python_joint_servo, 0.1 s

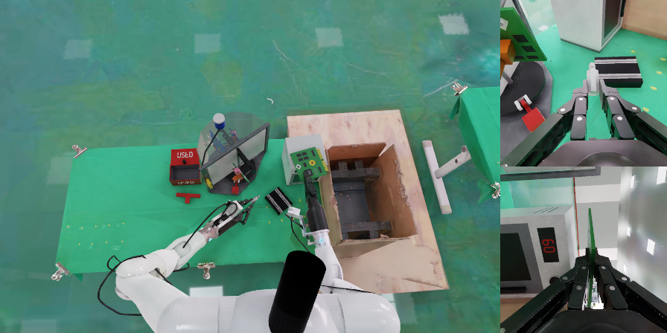R joints 23 -67 -52 66 -117 54 -30, 513 -171 243, 99 14 0, 1 -6 100, 4. L joints -56 49 96 -63 132 -32 -90, 443 52 107, 59 -67 -45, -77 -64 -6, 15. Camera 53 59 1468, 38 0 -93, -2 -100 -1
right.servo_j([0.399, -1.166, -0.909, 1.155, -2.034, 0.943, -0.531])
right.gripper.move(0.004)
left.servo_j([-0.970, 0.859, 1.679, -1.094, 2.309, -0.558, -1.575])
left.gripper.move(0.015)

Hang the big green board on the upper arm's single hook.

right.servo_j([0.380, -1.127, -0.936, 1.195, -2.041, 0.955, -0.432])
right.gripper.move(0.000)
left.servo_j([-0.990, 0.890, 1.712, -1.012, 2.374, -0.696, -1.610])
left.gripper.move(0.000)
